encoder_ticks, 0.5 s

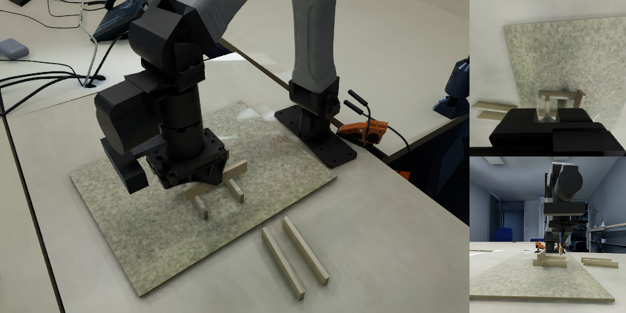R joints 13 101 75 -65 0 9, 260 70 71, -2 0 -100, 7 -100 -1, 6. Camera 428 440 496, -35 -64 -68, -87 49 -1
2199,3200,2899,1312,2043,2153,6

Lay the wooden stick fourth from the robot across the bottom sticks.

2193,3204,2876,1342,2048,2195,0
